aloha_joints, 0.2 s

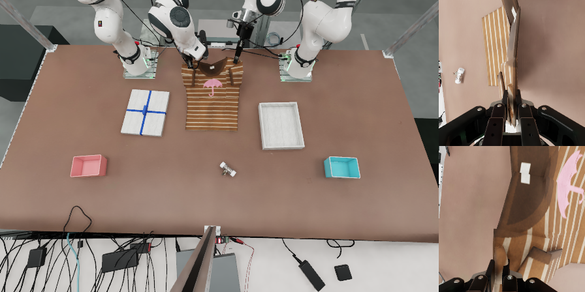R joints 94 -13 -31 -139 9 117 -41, 137 -139 226, -31 -5 -95, 93 18 -32, 13. L joints -46 -29 -41 -162 38 154 -18, 121 105 224, 58 -26 -77, -78 10 -62, 13. Camera 872 33 1034, -31 -1 -95, -2 100 0
[-0.809, -0.509, -0.710, -2.820, 0.656, 2.687, -0.320, 0.14, 1.642, -0.219, -0.533, -2.425, 0.156, 2.040, -0.720, 0.15]

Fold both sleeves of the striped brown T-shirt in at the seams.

[-0.731, -0.468, -0.873, -2.817, 0.734, 2.706, -0.490, 0.00, 1.675, -0.241, -0.511, -2.535, 0.245, 2.157, -0.714, 0.01]
